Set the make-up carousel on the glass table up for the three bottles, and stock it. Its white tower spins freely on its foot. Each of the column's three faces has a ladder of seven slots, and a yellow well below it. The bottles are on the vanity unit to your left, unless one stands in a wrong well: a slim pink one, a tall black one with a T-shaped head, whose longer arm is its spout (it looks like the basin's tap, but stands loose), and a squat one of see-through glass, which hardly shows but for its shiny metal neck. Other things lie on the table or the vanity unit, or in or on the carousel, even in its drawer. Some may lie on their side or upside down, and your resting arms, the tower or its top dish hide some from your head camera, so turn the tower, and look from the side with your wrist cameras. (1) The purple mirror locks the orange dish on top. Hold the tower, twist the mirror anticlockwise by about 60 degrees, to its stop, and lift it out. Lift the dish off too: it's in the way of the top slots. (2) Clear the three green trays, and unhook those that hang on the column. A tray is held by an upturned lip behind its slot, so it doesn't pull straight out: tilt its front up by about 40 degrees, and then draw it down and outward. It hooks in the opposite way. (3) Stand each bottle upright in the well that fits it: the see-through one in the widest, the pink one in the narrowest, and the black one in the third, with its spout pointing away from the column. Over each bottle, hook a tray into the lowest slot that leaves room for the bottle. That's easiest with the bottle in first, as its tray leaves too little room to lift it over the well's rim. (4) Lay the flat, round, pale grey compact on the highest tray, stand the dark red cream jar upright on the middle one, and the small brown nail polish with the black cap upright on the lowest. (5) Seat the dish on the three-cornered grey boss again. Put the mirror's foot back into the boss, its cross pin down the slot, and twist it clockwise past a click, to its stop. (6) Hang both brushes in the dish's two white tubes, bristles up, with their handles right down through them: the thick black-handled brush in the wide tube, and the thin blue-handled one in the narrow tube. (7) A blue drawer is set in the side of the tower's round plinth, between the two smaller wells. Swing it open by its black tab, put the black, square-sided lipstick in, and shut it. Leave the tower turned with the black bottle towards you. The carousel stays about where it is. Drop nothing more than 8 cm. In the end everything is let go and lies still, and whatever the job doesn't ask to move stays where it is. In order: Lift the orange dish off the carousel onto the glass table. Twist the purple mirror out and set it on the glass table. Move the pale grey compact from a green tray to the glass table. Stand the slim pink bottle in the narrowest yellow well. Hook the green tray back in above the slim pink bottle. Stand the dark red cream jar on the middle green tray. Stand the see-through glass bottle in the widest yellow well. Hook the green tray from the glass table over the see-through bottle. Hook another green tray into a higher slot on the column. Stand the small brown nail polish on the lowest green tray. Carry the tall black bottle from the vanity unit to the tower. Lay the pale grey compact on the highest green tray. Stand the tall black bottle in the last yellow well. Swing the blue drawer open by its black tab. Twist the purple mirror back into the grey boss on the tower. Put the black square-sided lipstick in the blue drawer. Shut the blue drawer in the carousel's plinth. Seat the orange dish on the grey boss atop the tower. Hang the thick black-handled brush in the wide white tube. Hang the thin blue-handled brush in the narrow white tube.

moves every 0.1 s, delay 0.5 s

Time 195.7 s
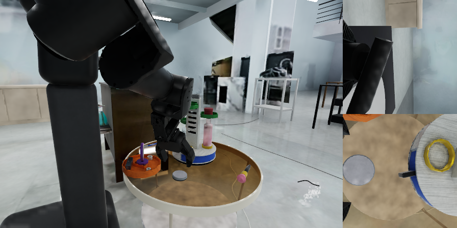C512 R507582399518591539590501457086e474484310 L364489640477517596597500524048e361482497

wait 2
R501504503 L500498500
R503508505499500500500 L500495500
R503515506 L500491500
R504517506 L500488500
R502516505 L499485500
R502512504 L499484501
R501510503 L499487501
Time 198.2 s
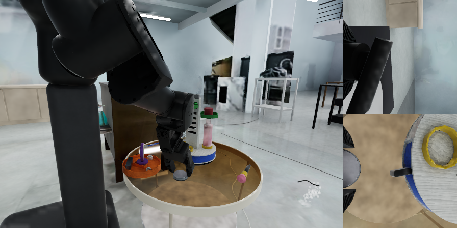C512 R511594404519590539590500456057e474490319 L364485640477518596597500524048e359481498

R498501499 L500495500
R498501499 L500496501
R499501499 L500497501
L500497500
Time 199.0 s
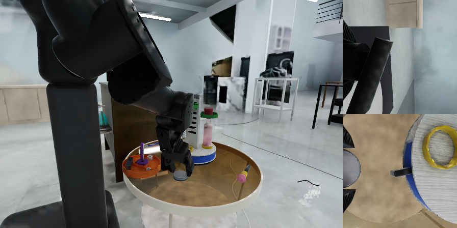C512 R511594404519590538590499456057e474490319 L364484640477518596597500524048e359481497

L500497500
L500498500
L500498500
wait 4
R499496499 L511495491501504500490
R499493499 L523492482502508499490
R501491500 L523493482502508499490
R504485502 L522494482502508500490
R504479501501500500490 L526493480503509500490
R504476502 L529492477503510500490
R506481502 L521494483502507500490
R503477501502500500490 L521494484502507500490
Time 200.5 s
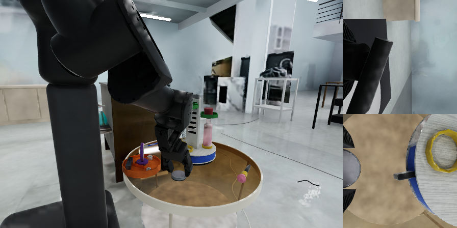C512 R509593404518591537590500457057e474489318 L369481636483515597598499517048e357482494

R502469498503500500490 L526493480502509500490
R504463498503500500490 L530492477503510499490
R503472499 L521495483502507500490
R504472500502500500490 L521496483502507500490
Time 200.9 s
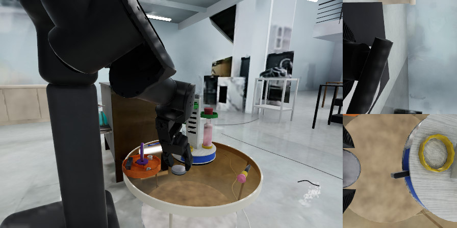C512 R509586404517591537590501457057e475487315 L379478628495512599600498506048e354484487

R502467498503500501490 L525495479502509500490
R504461498503500500490 L530494476502511500490
R504473499e498494492 L519496484502507500490
R503473500502500499490e497494493 L518498483501508499490e499503488
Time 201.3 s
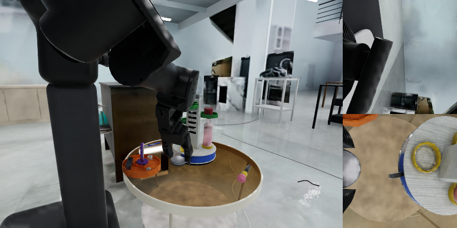C512 R509576402515591539590504457057e476483311 L389475621506508600600498494048e351484482

R501466499503500501490 L522500478501510499490
R503460498503500500490 L524498475502511500490
R505460497503500500490 L523500475502512500490
R502460497 L522503475501512500490
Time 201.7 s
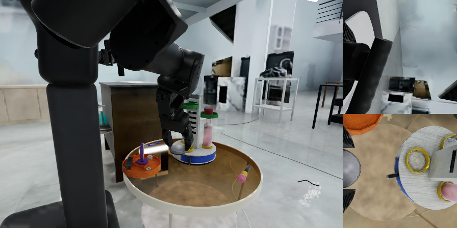C512 R508565401513590541590506457057e477479306 L398472613517505598598498483048e349485477

R505460497502500499490 L519505476500512500490
R504460499503499500490 L519506474500514500490
R505460499 L517509473500514501490
R505464499502500499490 L513510476499512501490
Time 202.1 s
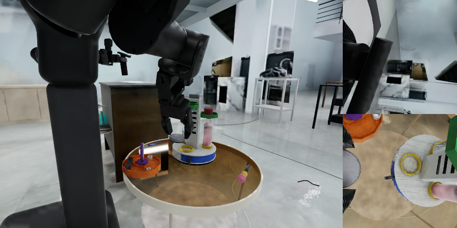C512 R507552400510589544590510458057e477475303 L407471605531502595595498469048e348485472

R506467507501500499490 L513512474499514500490
R508468512e527489509 L515513471499517500490
R508475513500500499490e526485506 L509513479499512501490e487486495
R510483515498499498490 L508513479499512501490e487485497
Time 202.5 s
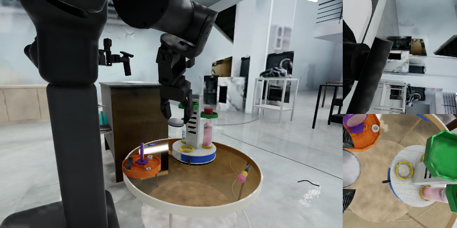C512 R506538399507588546590514459057e479470300 L416472595549501587587499451048e344483467

R510485525497499498490 L513516472498516501490
R509487524498500498490 L510514478498512501490
R510493526497500498490e529498529 L508511481499510500490
R510497532495500498490e533498538 L511511477499513500490
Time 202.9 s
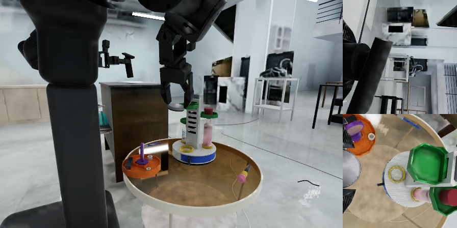C512 R507525401506588547590515459057e485468302 L422475584566501575575499434048e340480462

R511496534495499498490 L510514477498513501490e493490504
R511498534495499498490 L510513478499512501490e493490506
R512499536495500498490 L511513476499513500490
R510500537495500498490 L511514476498514500490
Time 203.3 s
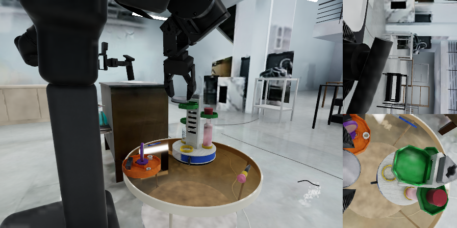C512 R509521408508590542591511459057e496468312 L426480575578503562562499422048e337475461

R512501533499503496490e515493531 L512514474499514501490
R513503530502505495490e508496519 L514515471499513501490
R511502521503504495490 L511513476499511501490
R506501515504503497490 L512513475499510501490
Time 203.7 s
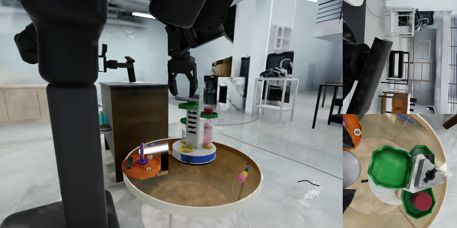C512 R513521421509593535591506459057e506468327 L431484565589503546546499411048e335473462

R505501509504503497490 L513514472499510501490
R504500508504503498490 L513515472498510500490
R501498506503502499490 L514514473499508500490
R501497503 L515516471499507501490
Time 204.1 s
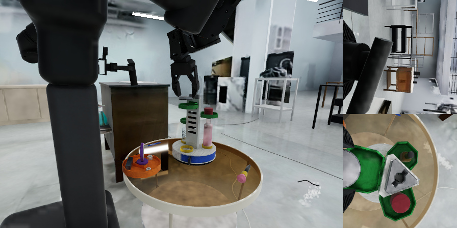C512 R517523433515593533590501456057e511468339 L436489554596505528528499404048e335472464

R501496503 L516514469499508501490
R502496502 L515514469499507500490
R502496502 L516515469499506500490
R502497502 L516515468499506500490
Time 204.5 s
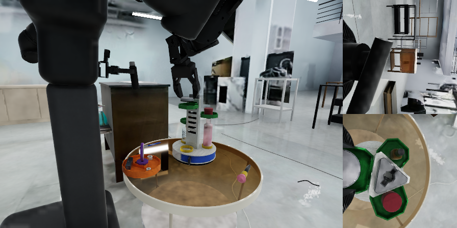C512 R519524436519591536588500453057e510470340 L441494544599506515515499401048e335472465

R501497502 L511509479499504500490
R501497502 L511509479499503500490
R501496502 L514513474500504501490
R501496502 L517515469499504501490
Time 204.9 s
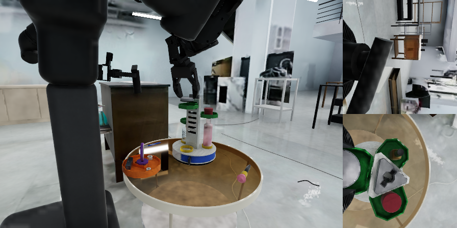C512 R519524437520591536588500452057e509470340 L447501532600509505505499400048e335473464

R501496502 L512510478
R502497502 L512510477499503500490
R502497502 L514512474500504500490
R501498502 L517514469500505500490
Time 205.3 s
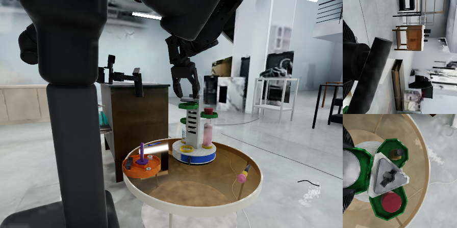C512 R519524437520591536588500452057e509470340 L452506522599510499499499400048e336475463

R501498501 L512510478e502502503
R501498501e502496498 L512511478499502500490e502502503
R501498501 L514514473499504501490
R502498500 L516517467498505502490
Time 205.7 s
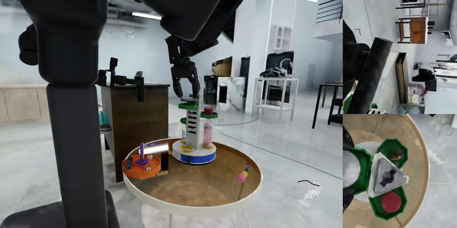C512 R519524437520591536588500452057e509470340 L458511512599512494494499400048e337476461

R501498501 L512510478499503501490
R501498501 L512510477499503500490
L515513474500503500490
L517515469499504501490
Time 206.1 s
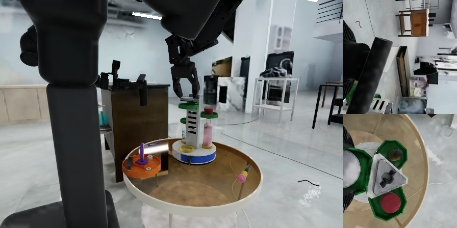C512 R519524437520591536588500452057e510470340 L463516502599513489489500401048e339478462

L513510478499503500490e505505504
L513511477499503500490e506505504
L514514472499504501490
L516515468499504501490
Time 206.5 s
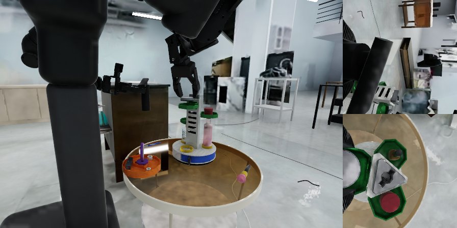C512 R519523437520591537588500452057e510469339 L468521492598515484484500401048e341480461

L512511478499503501490
L513511477499503501490
L515513473499504501490
L517514469499504501490e512510503
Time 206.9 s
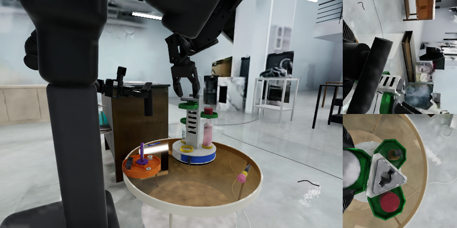C512 R519523437520591537588500452057e510469339 L473526482596516479479500402048e344483462

L513511477e509507506
L510509480499503501490
L509509482499503501490
L509508483
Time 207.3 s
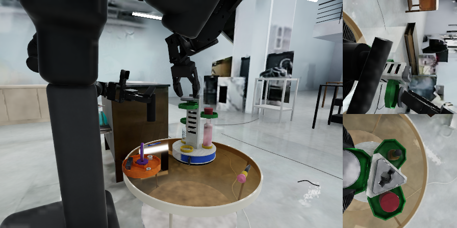C512 R519523437520591537588500452057e510469340 L478532472595518474474500404048e347486461

L508507486499502501490
L507505488
L506503491
L505503491499501500490e504502506
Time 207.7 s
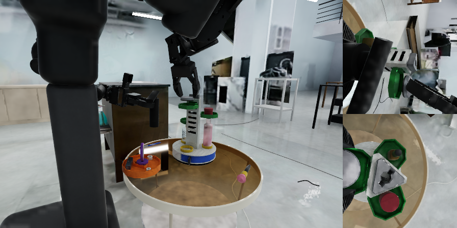C512 R519523437520591537588500452057e510469340 L483536464594519471471499404048e350489462

L505503493e504502508
L504503492
L504502492500501500490
L503502494
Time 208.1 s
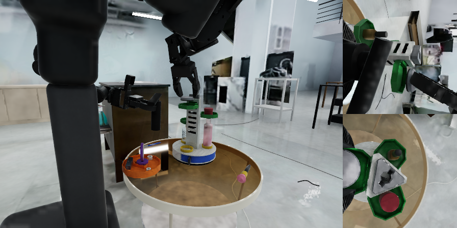C512 R519523437520591537588500452057e510469340 L485539458593520468468499405048e353491462

L503501497
L502500498
L502499498
L501499498
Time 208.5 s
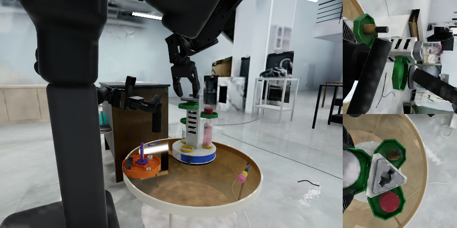C512 R519523437520591537588500452057e510469340 L487540455592520467467499406048e354492463

L501499498
L501500498
L501500499
hold
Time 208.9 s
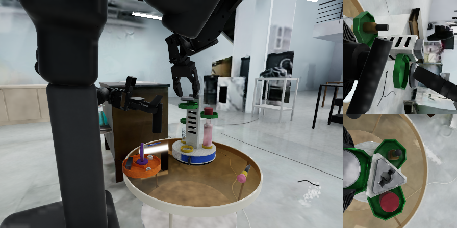C512 R519523437520591537588500452057e510469340 L487540455592520467466500406048e355492463

L501500498
L501500498
L501500499
L501500498
L501499498
L501499498
L501499499
L501500499
L501500498
L501500498
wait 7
R501501500
R501503500
R502505500
R502508500
R501507500
R499507501
R499508501
R499507501
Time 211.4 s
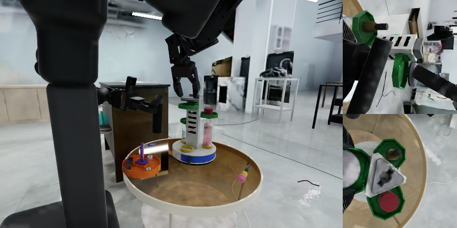C512 R519524438520591537588500452057e510469340 L487540454592520467466499406048e355492463

R499507500
R498508500
R498508500
R498508500
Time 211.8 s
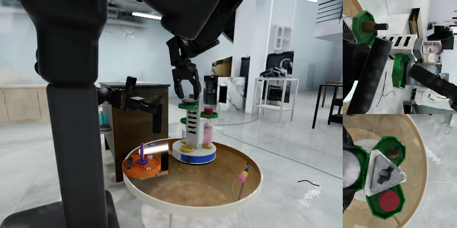C512 R520526438521591537588500452057e510470339 L487540454592520467466499406048e355492463

R498509500
R497508500
R498506501
R498505501
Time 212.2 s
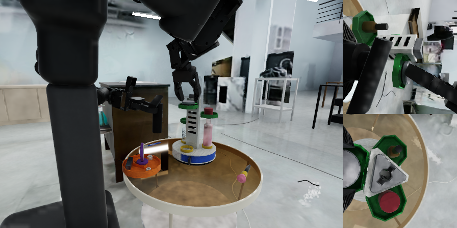C512 R520528438521591537588500452057e509471339 L487540454592520467466499406048e355492463

R498504500
R498503500
R498503500
R498502500
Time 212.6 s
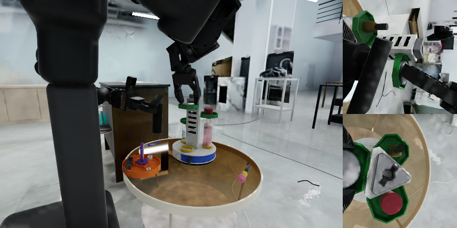C512 R520530437521591537588499452057e508472339 L487540454592520467466499406048e355492463

R498502500
R498503500
R498503500
R498502500
R498502500
R498503500
R498503500
R498502500
R498502500
R498502500
R498503500
R498503500
R498502499
R498502499
R498502500
R498502500
R498502499
R498502499
R498502499
R498502500
R498502500
R499502499500500500514
R498502499500499500507
R499502499500499500505
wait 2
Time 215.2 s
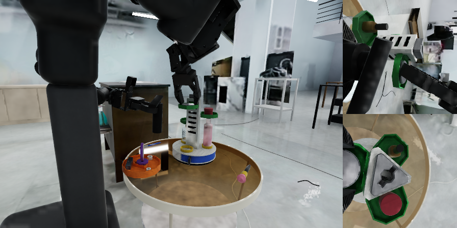C512 R520531438521591537588500452057e508472339 L487540454592520467466499406048e355492463

hold
R499497497
R498492496
R494478492
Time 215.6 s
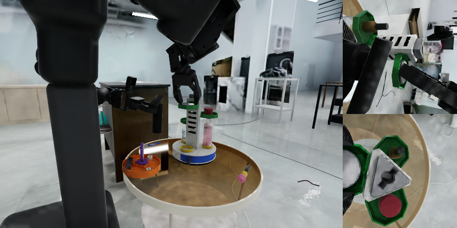C512 R520531438520590538588500452064e508472339 L487540454592520467466499406048e355492463

R492465488
R483471493507497501508
R472483498513493503508
R478494498508495503506
R477496499509495503500
